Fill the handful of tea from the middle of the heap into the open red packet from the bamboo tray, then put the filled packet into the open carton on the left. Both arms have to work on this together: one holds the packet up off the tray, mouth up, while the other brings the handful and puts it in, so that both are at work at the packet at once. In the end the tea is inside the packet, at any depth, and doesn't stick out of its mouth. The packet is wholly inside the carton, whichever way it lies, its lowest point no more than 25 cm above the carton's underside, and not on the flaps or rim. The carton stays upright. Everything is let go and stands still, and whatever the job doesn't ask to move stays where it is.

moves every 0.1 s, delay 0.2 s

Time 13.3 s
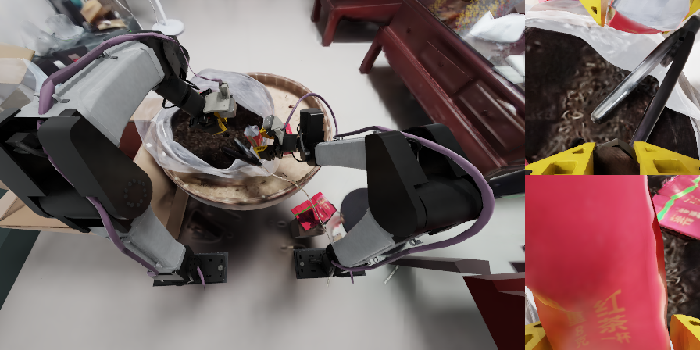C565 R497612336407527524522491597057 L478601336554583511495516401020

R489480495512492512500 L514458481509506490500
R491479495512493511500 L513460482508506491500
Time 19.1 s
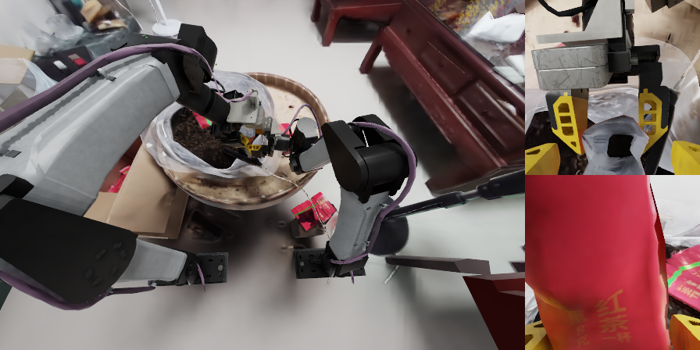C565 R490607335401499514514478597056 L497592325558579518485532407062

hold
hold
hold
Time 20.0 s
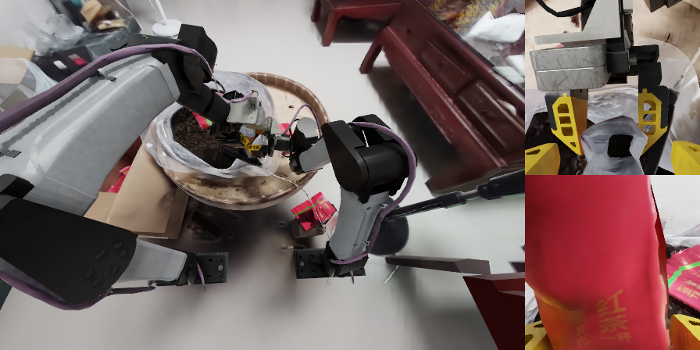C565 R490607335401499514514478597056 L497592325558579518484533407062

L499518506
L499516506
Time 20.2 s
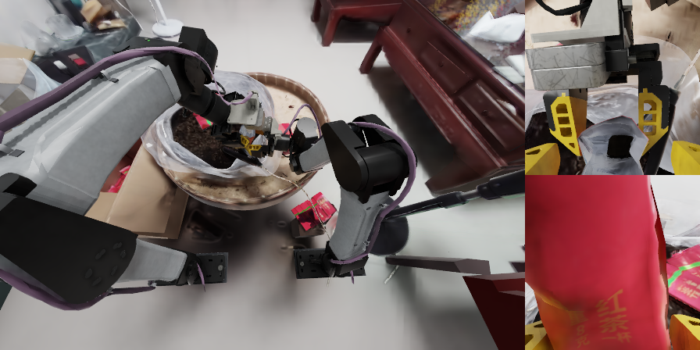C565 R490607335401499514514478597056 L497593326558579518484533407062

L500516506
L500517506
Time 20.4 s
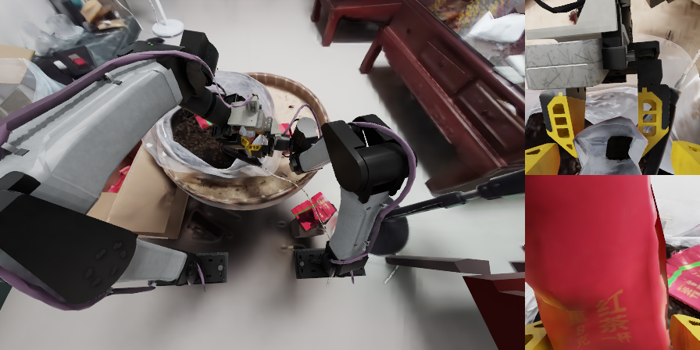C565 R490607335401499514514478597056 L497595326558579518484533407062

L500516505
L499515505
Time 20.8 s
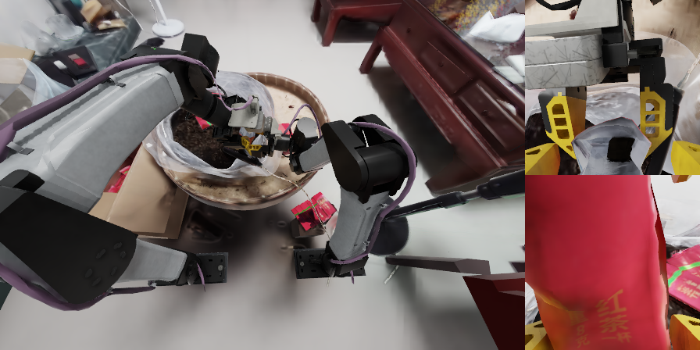C565 R490607335401499514514478597056 L497596326559579519484534407062

L500514503
L500514503
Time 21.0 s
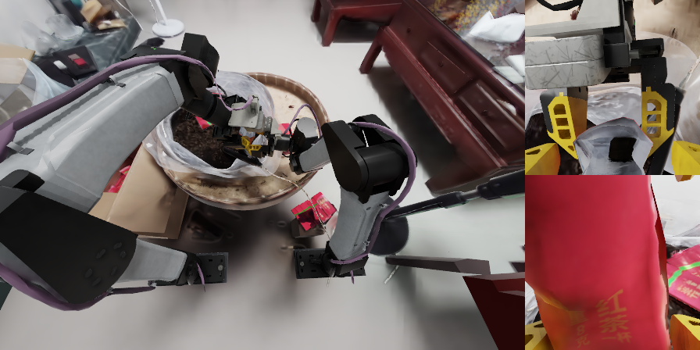C565 R490607335401499514514478597056 L497595327559579519484534408062

L500512503
L500507502
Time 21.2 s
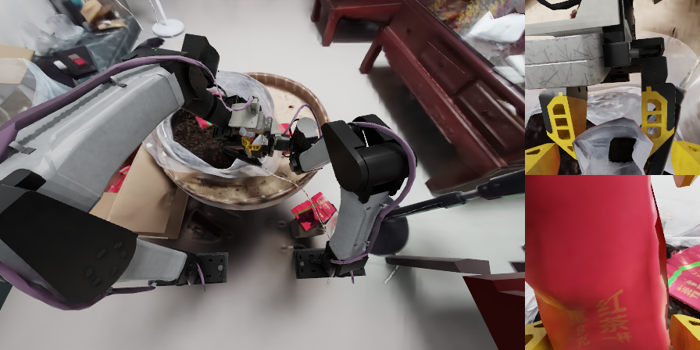C565 R490607335401499514514478597056 L497596327559579518484534407062

L500502501
hold
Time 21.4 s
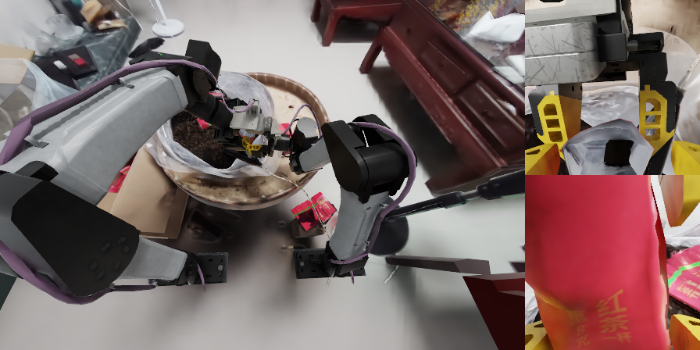C565 R490607335401499514514478597056 L497599327558579517483532407062

hold
hold
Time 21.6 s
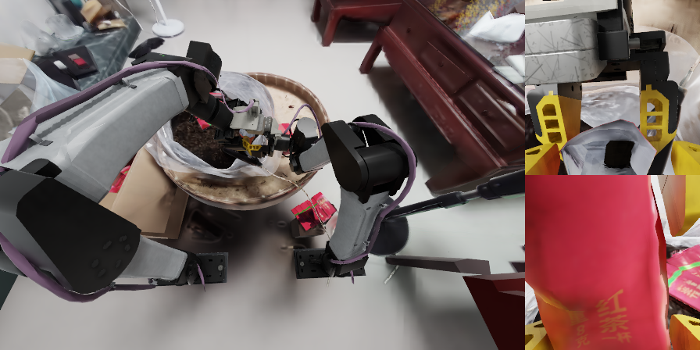C565 R490607335401499514514478597056 L497599327558579517483532407062

L499499499500499500495
L500499499500500500495
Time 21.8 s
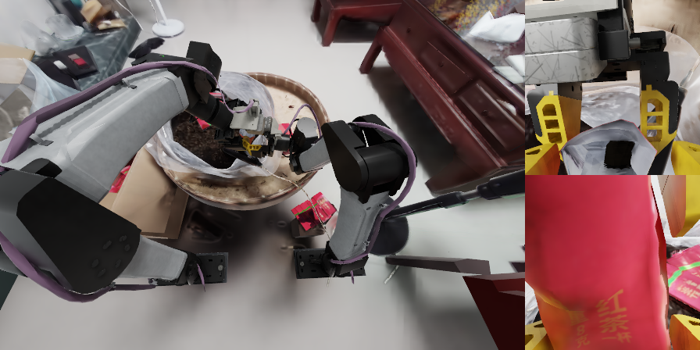C565 R490607335401499514514478597056 L497599327559579517484532407062

L500499499500500500492
L500498500501500500492
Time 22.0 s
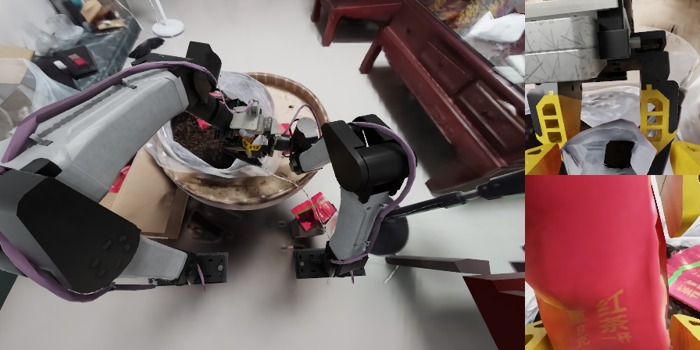C565 R490607335401499514514478597056 L497599327559579517484532407059

L500498499500500500492
L500499498500500500492
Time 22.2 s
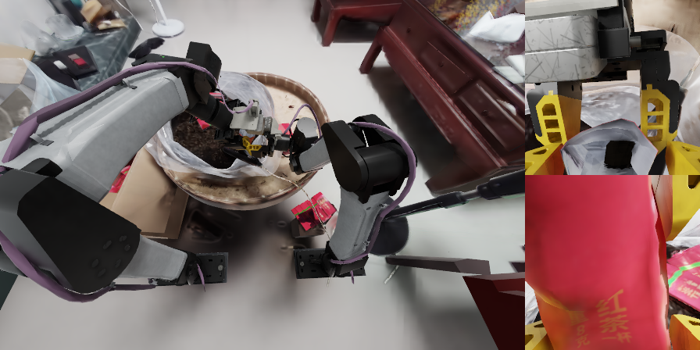C565 R490607335401499513513478597056 L497599327559579517484533407054

L500499498499500500492
L500499497499500500492
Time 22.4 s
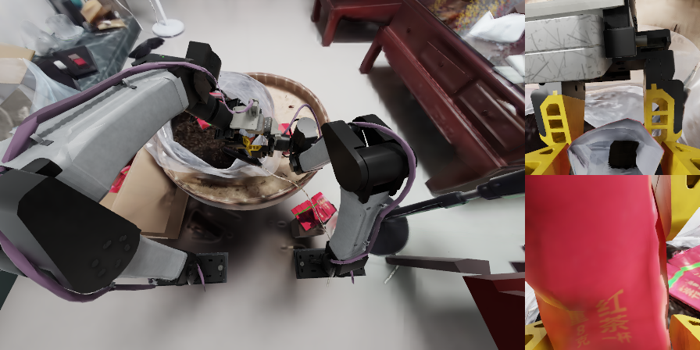C565 R490607335401499513513478597056 L497599328559579518484533407048

L500499497499500500492
L500499497499500500495
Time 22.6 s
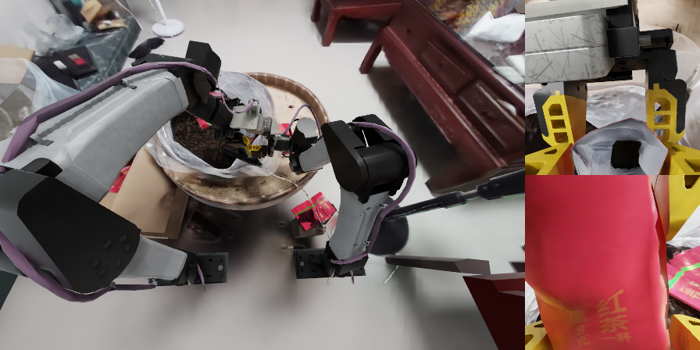C565 R490607335401499513513478597056 L497599328559579518484534407045

L500499497499500500495
L500499498499500500506
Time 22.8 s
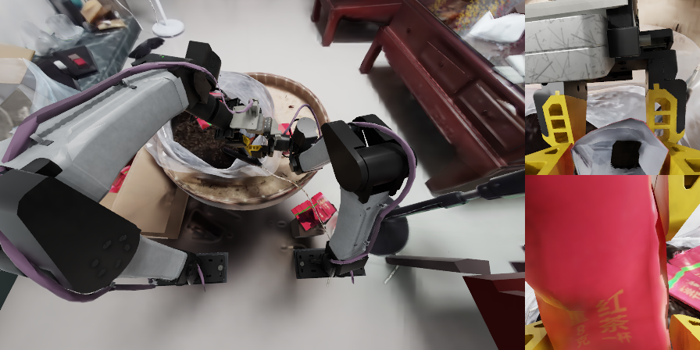C565 R490607335401499513513478597056 L497599328559579518484534407045

L500499498
L500499498
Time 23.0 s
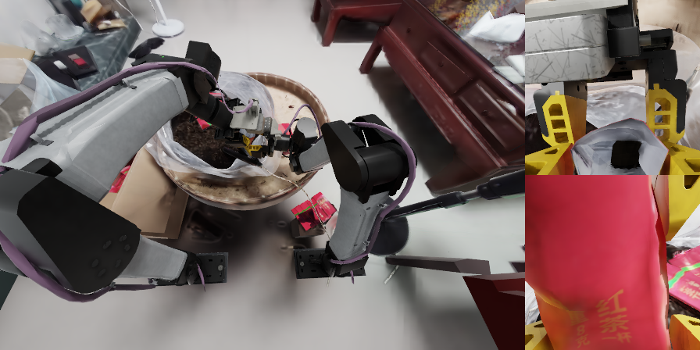C565 R490607335401499513513478597056 L497599328559579518484534407045

L500499498
L500499498
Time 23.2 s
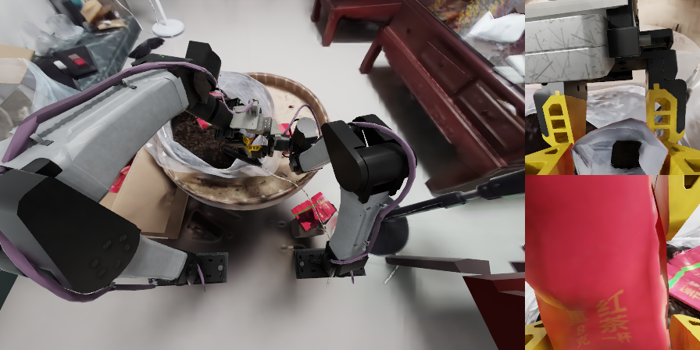C565 R490607335401499513513478597056 L497599328559579518484534407045

L500499498
L500499498
L500499498
L500499498
L500499498
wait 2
R501499501501501500525
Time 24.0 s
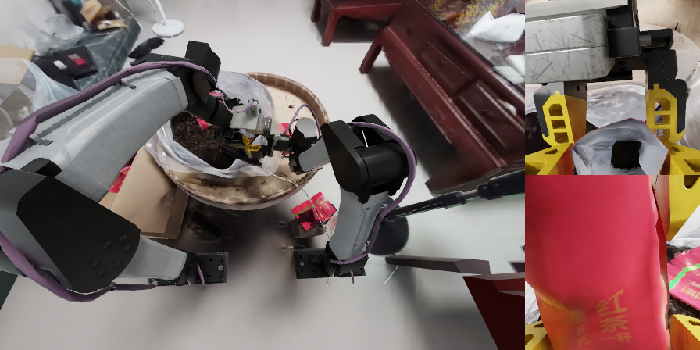C565 R489607335401499512512478597056 L497599328559579518484533407045

R501499501501501500525
R501500500501500500515 L500499501
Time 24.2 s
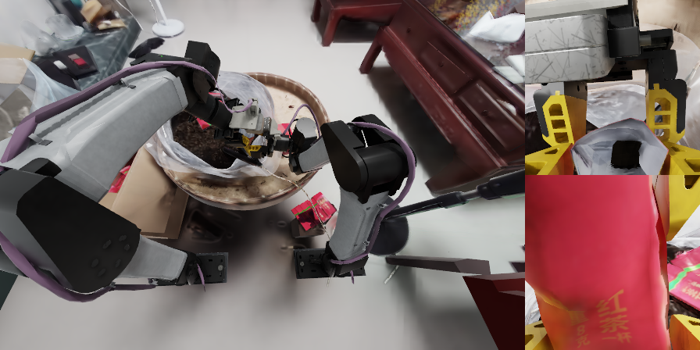C565 R489607335401499513512479597061 L497599328559579518484532407045

L501497506504500500500
L501497506504500500500
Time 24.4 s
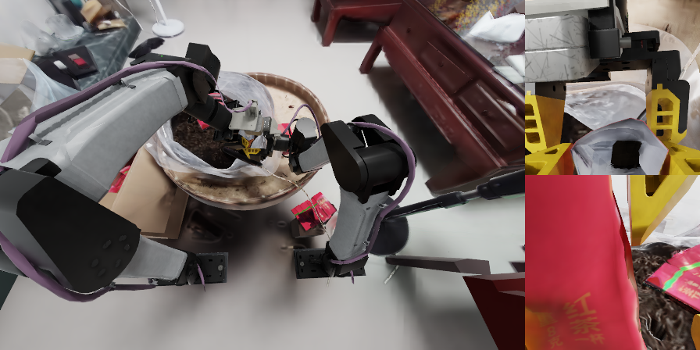C565 R489607335401499514514479597080 L496600326558580515484530406045

L501497506504500500500
L500497506503500500500
L500498505
R506499498500501500500 L490495504503497501500
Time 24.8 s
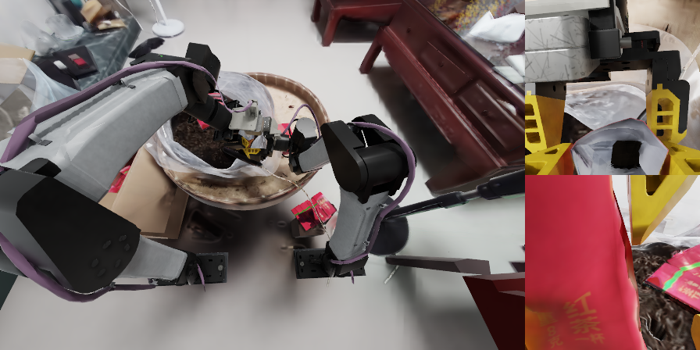C565 R489607335401499514514478597080 L496599326558580516484530406045

R513498497500504500500 L479492503503495503500
R524496495500508500500 L458488501504490507500
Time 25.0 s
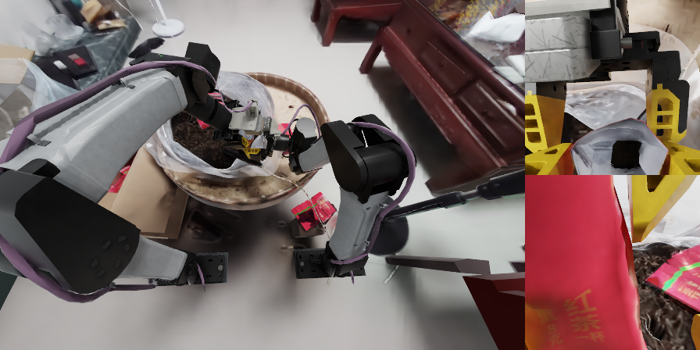C565 R489607335401499514514478597080 L496599326558580516484530406045

R535494493499512500500 L438487499503485511500
R538494494499513500500 L427494497502481516500
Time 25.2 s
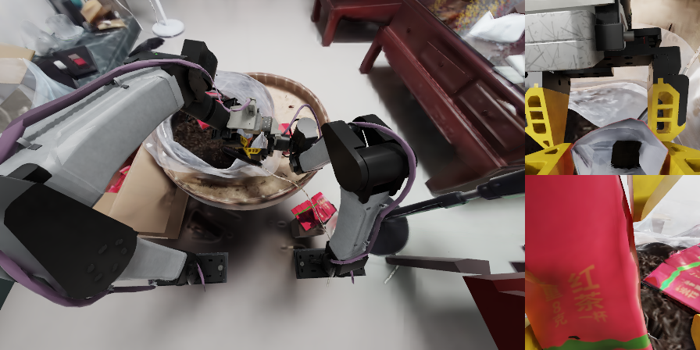C565 R490606336401499515515478596080 L494597327558579519486532406045

R531490495501512500500 L424502495501480518500
R519487495503508500500 L426510494500480519500
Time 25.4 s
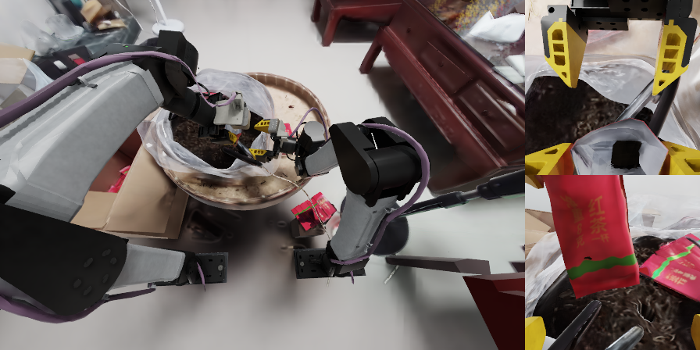C565 R497607335403500523522480595080 L485593327553580527494535407045

R512486495504505500500 L425516494499479519500
R506487497504502500500 L425517494498479520500
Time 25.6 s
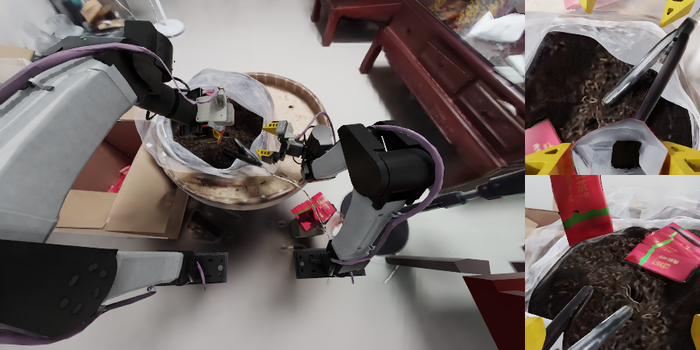C565 R502607335404501529528481594080 L474591327545582535502538407045

R503490496503501500500 L424515495499478520500
R501491496 L423513497500478520500
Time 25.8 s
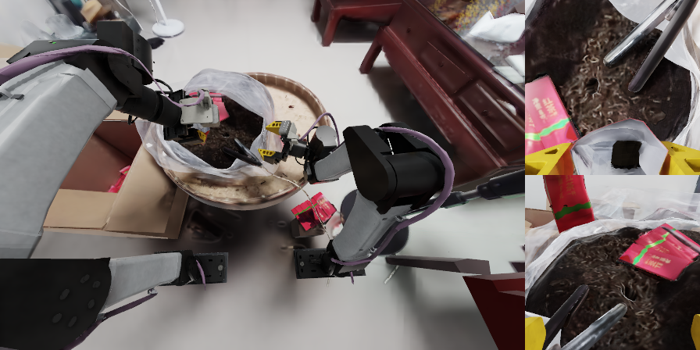C565 R504606335405501532531480593080 L463592326534585540510539408045

R500491495 L421512498500478520500
R500491495 L417512499500478519500
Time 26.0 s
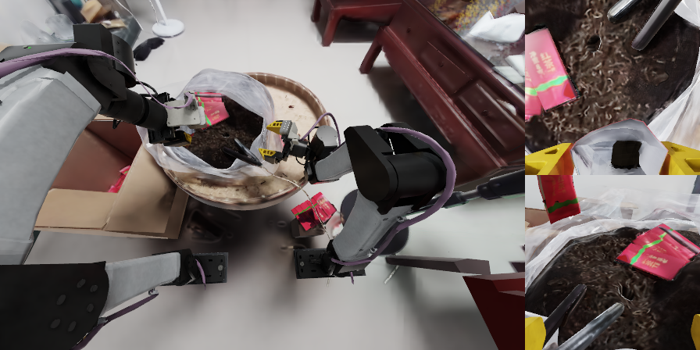C565 R504606335405501532531480593080 L452593325523588543518539410045

R500491495 L415513500500477518500
R500492496 L411516500498476516500
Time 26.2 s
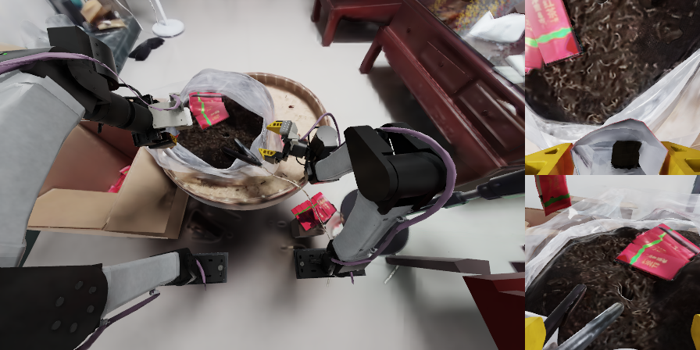C565 R504606335405500532531479593080 L441593325511588545525542413045

R500496498 L410520501497476515500
L408525502495476512500
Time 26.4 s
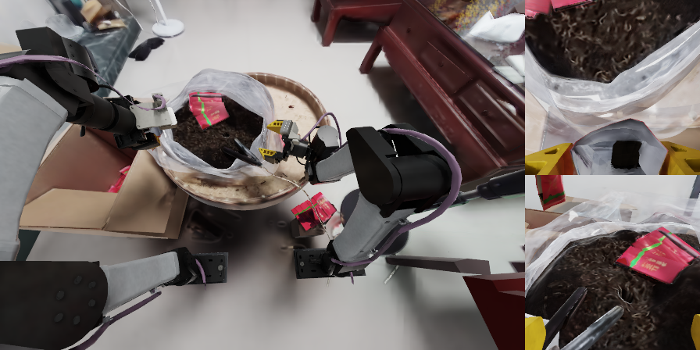C565 R504604334405500532532478592080 L428593324499588547533545417045

R499502499 L406524504495477511500
L406519505496477510500
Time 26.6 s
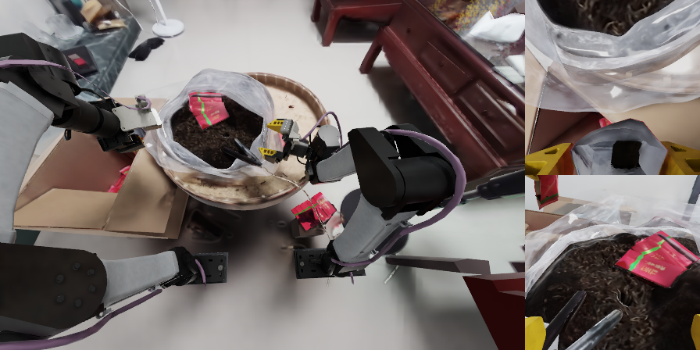C565 R504603334405499532532477592080 L415596323488589545542545421045

L406518505497477510500
L408522504496477509500
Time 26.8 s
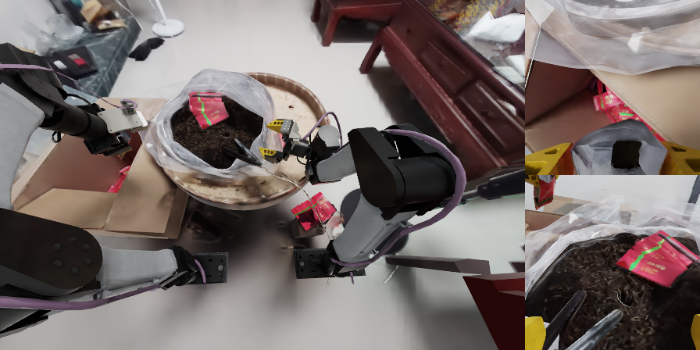C565 R504604334405499532532477592080 L402599323480589541550545426045

L409526502495476507500
L418541501494478505500
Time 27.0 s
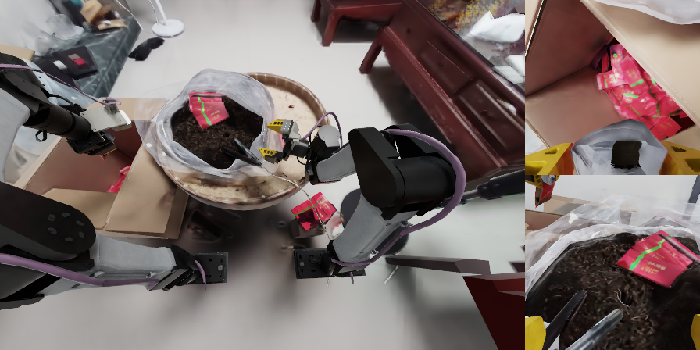C565 R504604334405500532532477592080 L388601324473589537556546431045

L426554500493480503500
L446571499492485501500
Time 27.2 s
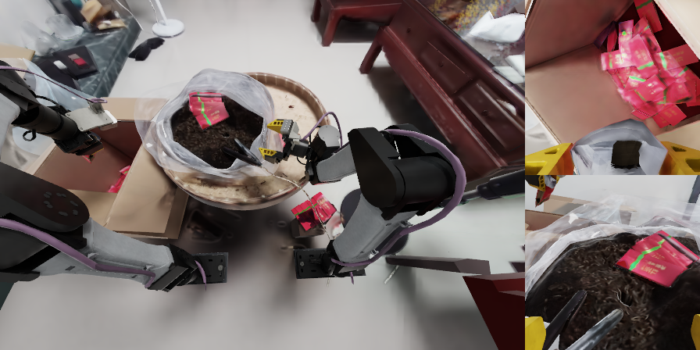C565 R504604334405500532532477592080 L375605325467589533562546437045

L459581501491489499500
L471585502491492498500
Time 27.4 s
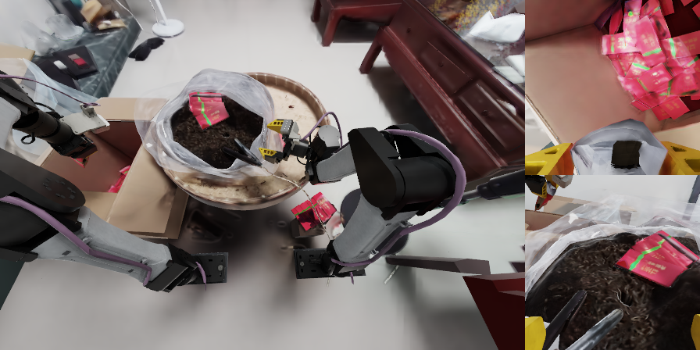C565 R504604334405500532532477592080 L365612325465589527568545441045

L476587503492494498500
L478587502492494499500
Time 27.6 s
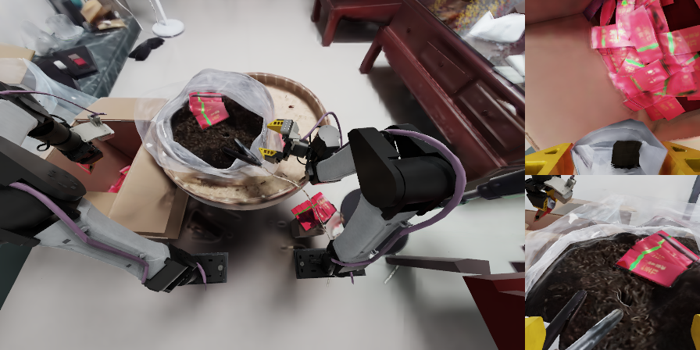C565 R504604334405500532532477592080 L361624325466591522571540442045

L478585501492495500500
L480583501491495501500
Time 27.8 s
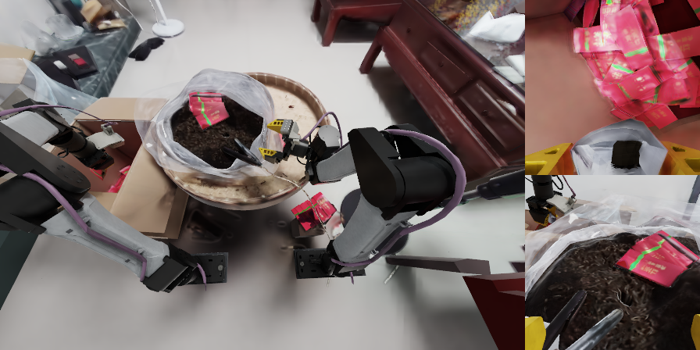C565 R504604334405500532532477592080 L360637326469594518573535442045

L482583500490495501500
L485584498489495501500
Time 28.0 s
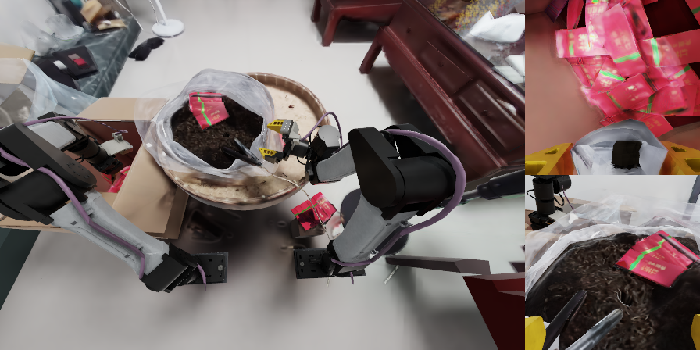C565 R504604334405500532532477592080 L358650327471595514575531441045

L489585496489495501500
L492580494489496501500
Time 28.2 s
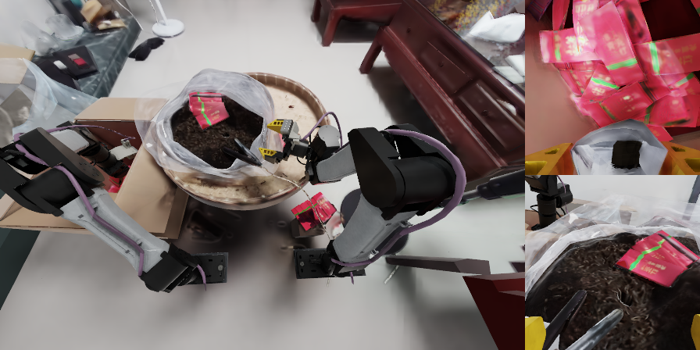C565 R504604334405500532532477592080 L356661328472595511576529441045

L495574491490496501500
L497557491492497502500
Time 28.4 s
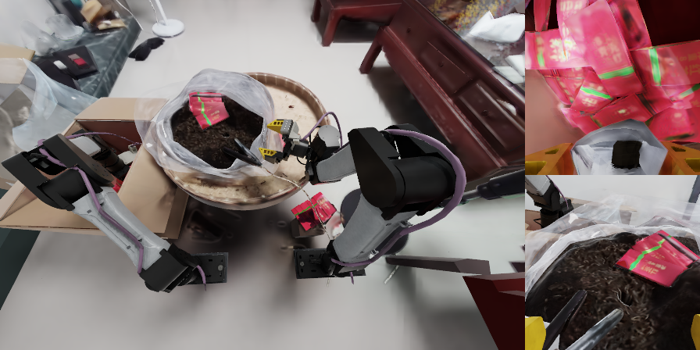C565 R504604334405500532532478592080 L354673328473596507577526442045

L499544491494498502500
L500531492495498502500
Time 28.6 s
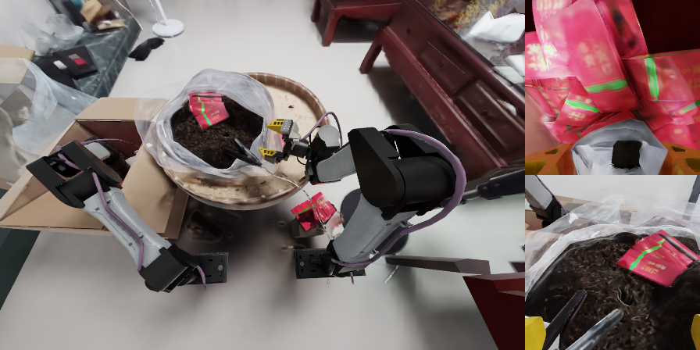C565 R504604334405500532532478592080 L353682328473596504578524442045

L499525494496498503500
L500522493495498502500
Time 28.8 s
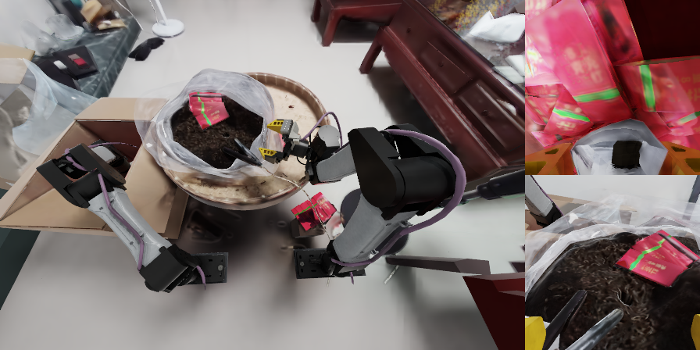C565 R504604334405500532532478592080 L353687327473596502578523442045

L502522491495499502500
L503522490494499501500
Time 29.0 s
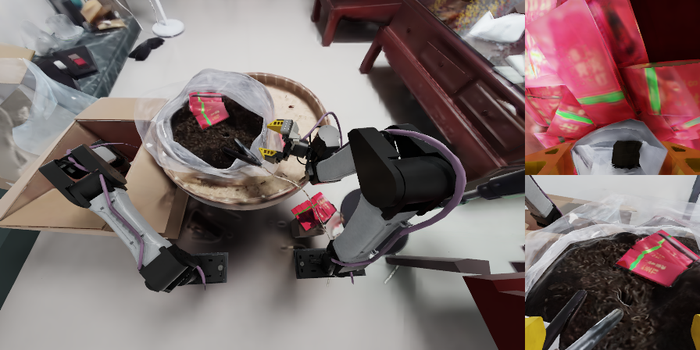C565 R504604334405500532532478592080 L352687328472596503578524442045

L505522488494499501500
L505523487494499500500
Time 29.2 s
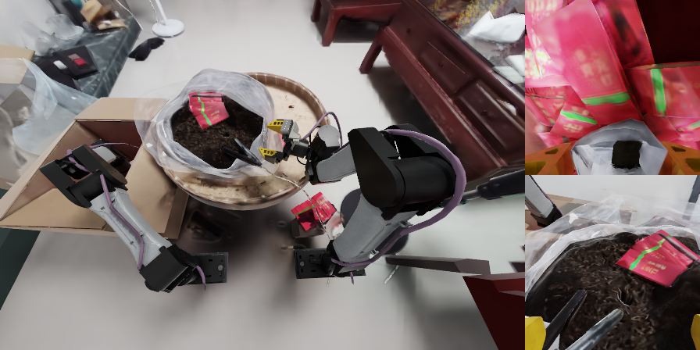C565 R504604334405500532532478592080 L352687328471596504578526443045

L506523487494499500500
L506521488494499499500
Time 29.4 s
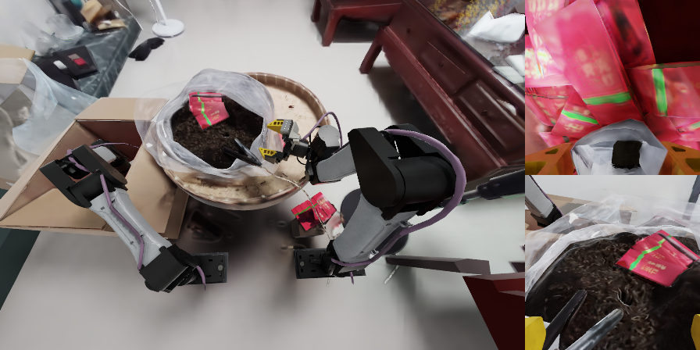C565 R504604334405500532532478592080 L352687329471596504578526443045

L506515491495499499500
L504508493497499499500
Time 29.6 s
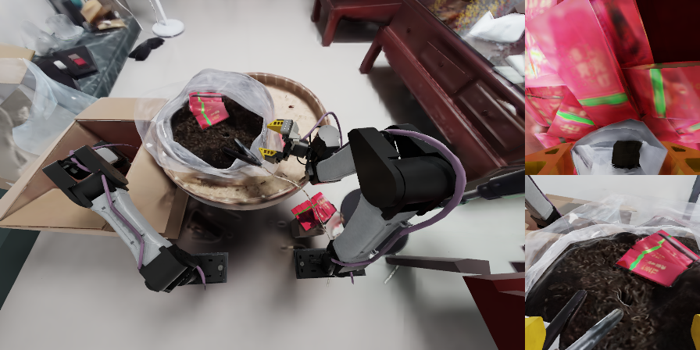C565 R504604334405500532532478592080 L352689327470596502578525442045

L502506494
L504506495
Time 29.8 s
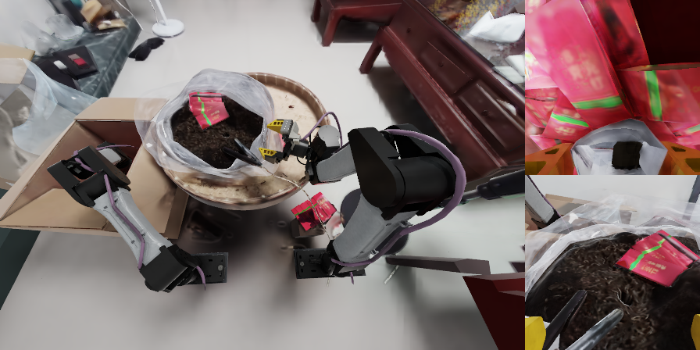C565 R504604334405500532532478592080 L352691327469595500577525442045

L504505496
L504505496
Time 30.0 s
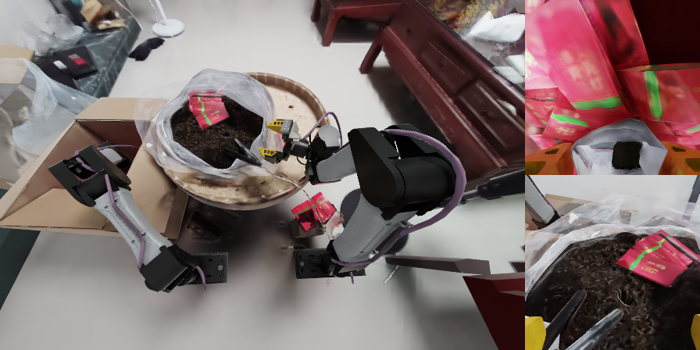C565 R504604334405500532532478592080 L352691327469595499577525442045

L504505496
L504505496
L504505496
L504504496
L504504496
L503504496
L503503497
L503503497
L503502497
L503501497
